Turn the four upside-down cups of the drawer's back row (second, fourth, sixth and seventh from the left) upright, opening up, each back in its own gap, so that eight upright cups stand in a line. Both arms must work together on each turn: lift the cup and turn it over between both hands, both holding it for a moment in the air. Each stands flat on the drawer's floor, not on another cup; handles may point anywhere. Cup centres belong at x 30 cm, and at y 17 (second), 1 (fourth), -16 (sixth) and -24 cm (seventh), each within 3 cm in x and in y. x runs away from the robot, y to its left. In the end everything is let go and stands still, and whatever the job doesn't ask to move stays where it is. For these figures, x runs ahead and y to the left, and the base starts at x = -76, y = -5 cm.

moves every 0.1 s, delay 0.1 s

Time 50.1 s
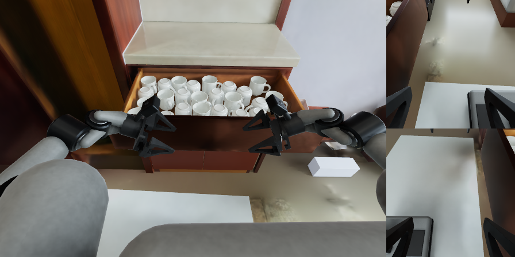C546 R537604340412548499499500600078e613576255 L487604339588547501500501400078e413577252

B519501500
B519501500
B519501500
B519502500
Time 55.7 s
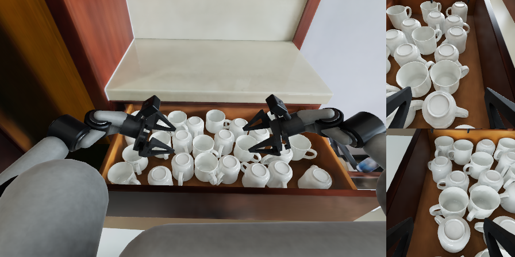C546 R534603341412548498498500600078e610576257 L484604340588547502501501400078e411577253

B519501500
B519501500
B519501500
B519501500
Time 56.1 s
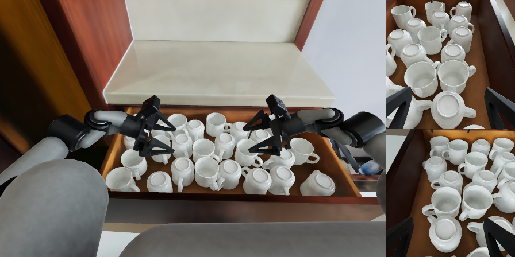C546 R539602346412548499498500600078e615575261 L488602344588547501501501400078e415576257

B519501500
B519501500
B519501500
B519501500
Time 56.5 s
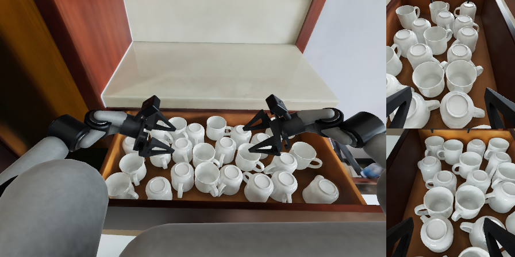C546 R538603337412548499499500600078e613576252 L487603336588547501500501400078e414577250

B519501500
B519502500
B519502500
B520502500
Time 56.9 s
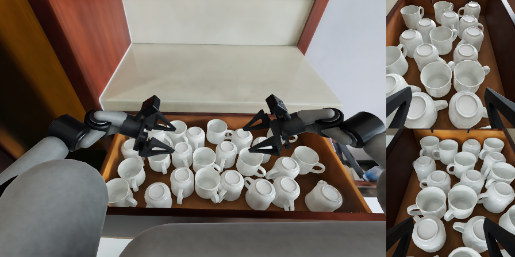C545 R538602340412548498498500600078e615575256 L488603338588547502501501400078e415576251

B520501500
B520501500
B519501500
B519501500
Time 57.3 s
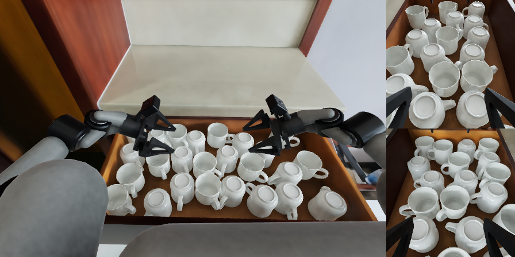C546 R535602344412548498498500600078e611575260 L485602343588547501501501400078e412576256

B519501500
B519501500
B514501500
B509501500
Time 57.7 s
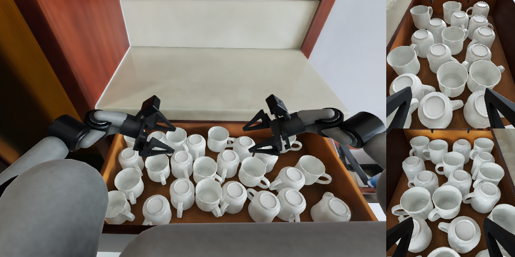C545 R538602342412548499499500600078e613575256 L487602340588547501501501400078e414576254

hold
hold
hold
hold
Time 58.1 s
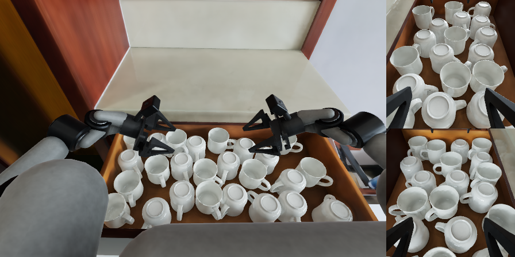C546 R540603346412548498498500600078e616575261 L489603344588547501501501400078e417576257

R496501501503497498500 L495498500502500502510
R491503502505495496500 L490496501505500503510
R484502504508492493500 L484496500508500504507
R481501507510490491500 L481496498509500504500
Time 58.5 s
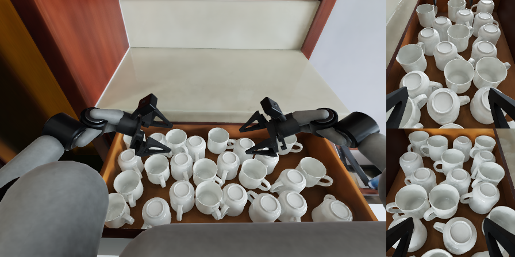C546 R537605346415552497494496600078e615575263 L486601345587549505502506400086e416576256

R478501507512488490500 L477496497510500505500
R478502508512488490500 L475496497512501506500
R476502507512488490500 L474496497512501507500e498498482
R476502507512488489500e489496525 L473497496512501507500e500500482
